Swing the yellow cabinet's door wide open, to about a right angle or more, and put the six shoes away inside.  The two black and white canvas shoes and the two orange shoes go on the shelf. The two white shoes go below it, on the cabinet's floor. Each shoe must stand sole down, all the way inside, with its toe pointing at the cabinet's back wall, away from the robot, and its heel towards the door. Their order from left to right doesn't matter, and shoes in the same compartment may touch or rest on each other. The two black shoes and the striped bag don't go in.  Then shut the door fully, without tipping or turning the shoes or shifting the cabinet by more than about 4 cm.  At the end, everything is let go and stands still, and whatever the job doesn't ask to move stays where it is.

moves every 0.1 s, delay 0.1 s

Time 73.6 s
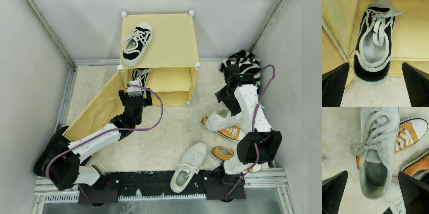C562 R583704358534593515549496413086 L473694376496514599600492505085

R500533495490498498500 L490538463490502509500
R499534491491498499500 L490540474489501510460
R497536489491498499500 L490543481489501511460
R497534491492498499500 L491542485489501511460
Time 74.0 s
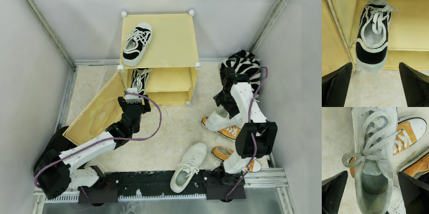C562 R584712357535593507549488413086 L473692369498512599599490503075

R496531492493498500500 L491541486489501511487
R497521495496498500500 L492539497489501510491
R498514496497498500500 L493539507489501510500
R498509497 L493539519489501510500
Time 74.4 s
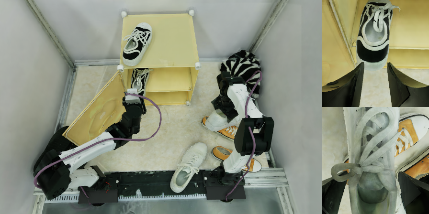C562 R583720356536593500549482415086 L473693368498513599599491504035

R498507496 L496536530490502509500
R498507496498498500460 L500528535491504508500
R498507496498498500460 L501523537492505507500
R498507496498498500460 L500526537493505508500
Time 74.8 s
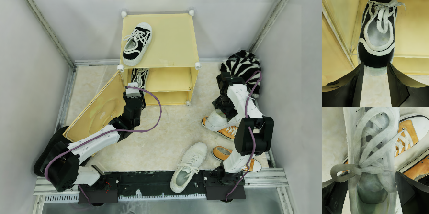C562 R583720356536593500549481415076 L472696378495515599600492506034

R498507497498499500460 L499527536493504508500
R498507497498499500460 L500529534496504508500
R498507496 L500528532498504507500
R496497495498499499490 L500528527499504507500
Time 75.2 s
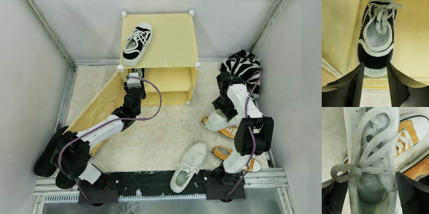C562 R583720356536593500550481415076 L471696390495513599600493506034

R494487494498499497490 L500528524499504507500
R490472493499498496490 L500528514497504507500
R486459492500498494490 L501527507495504507500
R491461493501499494490 L500526501493504507500
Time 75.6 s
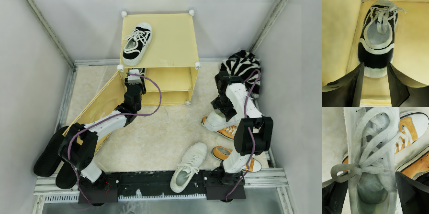C562 R581717355536593500551480416076 L471697398495506600600493506034

R487462490505497494490 L501525490492504506512
R483465485509494494490 L501524480492504506512
R484468485509494495490 L501524478492504506509
R480467485513492497490 L502523465491504506500
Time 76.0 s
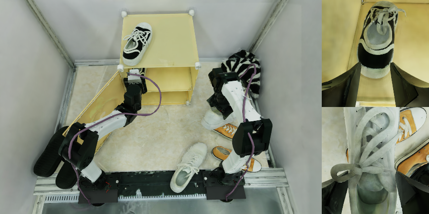C562 R574709355538592505555482419076 L471696398495505600600493505045

R480472484514493497490 L504522453491503506500
R480477484514492497490 L505524447491503507500
R474483480514491497490 L502522444490502508500
R471486478515490497490 L497522447489501509500
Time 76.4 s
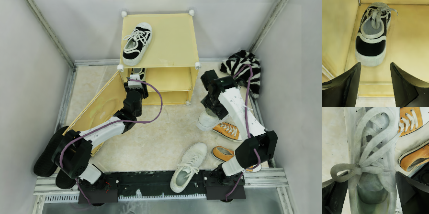C562 R565702350536591520564492423076 L474692388498502600600492502045

R474489481514491497490 L494525451488500510500
R474492483515491496490 L489516464488501512500
R475496485515491496490 L484510477487502514500
R474500485515490495490 L481504487486503516500
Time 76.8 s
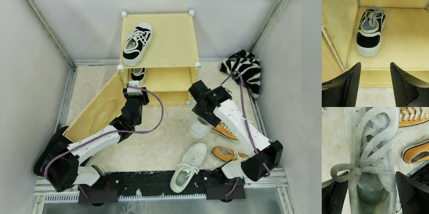C562 R555699343533589531573497432076 L475685378499500600600490501045

R474503488515489495490 L486494490485507514531
R476504492515490496490 L490486493485511512531
R478506496515490496490 L494488491483514511522
R478508498515489496490 L500492491480517509511
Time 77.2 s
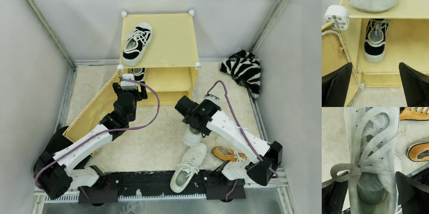C562 R543702334530585543584498445076 L470671377500502600600492500075

R477510499516486496490 L506497491477520506510
R480508501515488497490 L509507491477519505507
R482508503515488498490 L510511494477518504500
R482506505515488499490 L511516498477518505500
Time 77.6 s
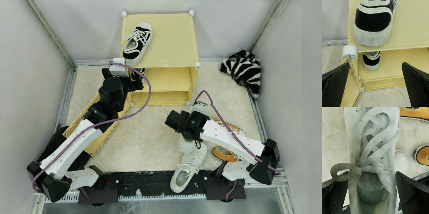C562 R535708329525581552591497459076 L469654377512505599599490489085

R482508506515487499490 L511514503477517505500
R481508505514485499490 L506510506482515506500
R480507505514484500490 L502507507486514507500
R481505506514484500490 L500509507488512509500
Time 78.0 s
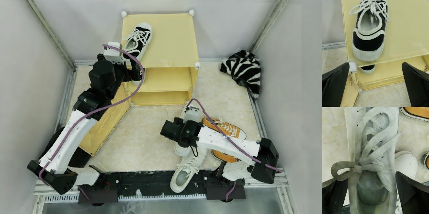C562 R529714327519578559596498472076 L469643380522510597597487479085

R485500508513488501490 L501517505488510509500
R486497509513489501490 L502521506490509511500
R488496510513490501490 L502526507491508511500
R489497509513490501490 L501524509492507511500
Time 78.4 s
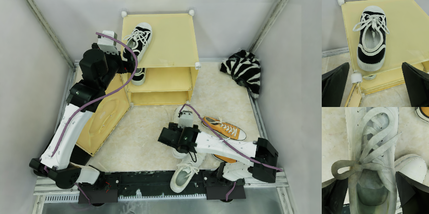C562 R524717325511576564599498485076 L467636384526508596596489475085

R490497508512491501490 L500523510492506510500
R491495508512493502490 L502523508492505510500
R492493509512494503490 L504529506491505509500
R494492509511495503490 L506534506490505508500
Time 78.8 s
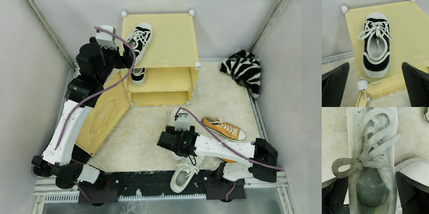C562 R522720324506574566600498494076 L466632387527506596596494473085

R495491509511496503490 L507538507489505507500
R494491509511496502490 L508539509489504506500
R494492509511496502490 L508538510489504506500
R495491509510498502490 L508535507490504505500
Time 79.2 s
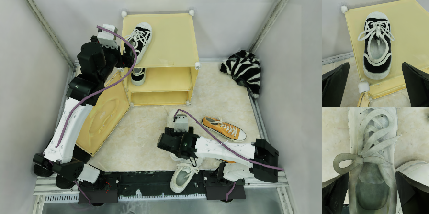C562 R521721324503573568600498498076 L466634388527507596596495473085

R497491510509499503490 L507532504491504505500
R499490510509500503490 L505528502491504505500
R499490510509500502490 L505527501492504504500
R499490510509500502490 L505528501491504505500
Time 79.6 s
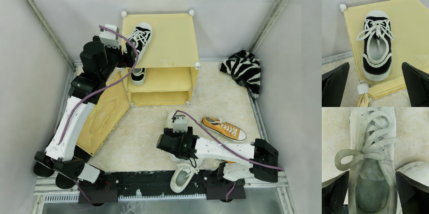C562 R520721323501573569600498500076 L467635390527509596596496473085

R499490510509500502490 L505528501491504505500
R499490510509500503490 L505529501491504505500
R499490510509501503490 L505529501491504505500
R500490510509501503490 L505529501491504505500
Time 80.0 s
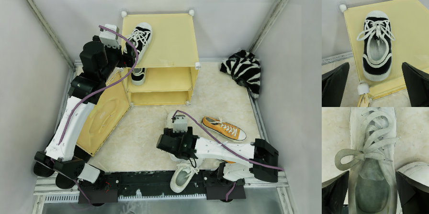C562 R520721323501573569600498501076 L467635390527508596596496473085

R500489509509501503490 L505529501491504505500
R500489509509501502490 L505529501491504504500
R500489510509501502490 L505528501491504504500
R500489509509501503490 L503526500492503504500
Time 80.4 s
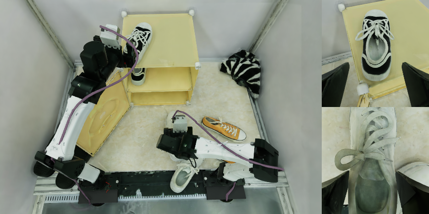C562 R520721323501573569600498501076 L467636390529509595596496471085

R500489509509501503490 L502523499493502504500
R500489509509501503490 L502522499493501503500
R500489509509501503490 L501522499493501503500
R500489509509501503490 L501521499493501503500
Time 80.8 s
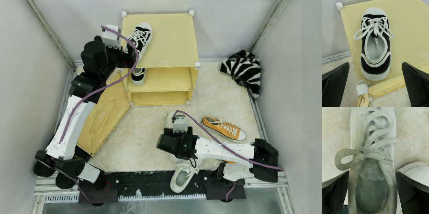C562 R520721323501573569600498501076 L468637390530510595595497470085

R500489509509501503490 L501521499493501503500
R499490509508501502490 L501521499493501503500
R499492508506501502490 L502521499493501503500
R499496506504500500490 L501520500494501503500
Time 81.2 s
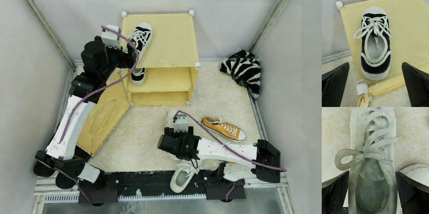C562 R520719325500569572600500500076 L468637390530511595595497470085

R499498503 L501519500494501502500
R500499502 L502517500495501502500
R500499502 L501517500495501502500
R500499502 L501517500495501502500
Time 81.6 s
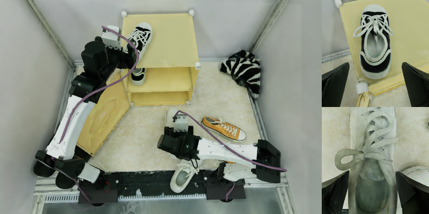C562 R520719325500568573600501500076 L468638390530512594595497470085

R500499502 L501517500495501502500
R500499502 L501517500495500502500
L501517500495500502500
R500499502 L501517500495500502500
L501517500495500502500
L501517500495500502500
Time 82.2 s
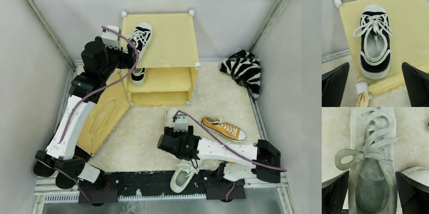C562 R520719325500568574600500500076 L468638390531512594595497470085

L501517500495500502500
L501516500495500502500
L501513500496500502500
L501507500
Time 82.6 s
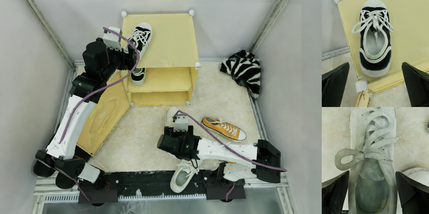C562 R520718326500567574600500500076 L468641390530515594595497470085

L501504500
L501503500
L501502501
L501502501
L502502500
L501502500
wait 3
R500498500503500500490
R500496500507500500490
R500491502513500500490
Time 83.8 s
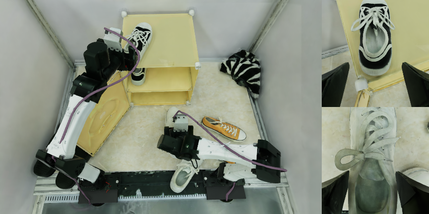C562 R520719326500567575600500500076 L468642390530517594595497470085

R499487504519499501490
R497491520515499504490
R495497535510499505490
R492500539505499505490
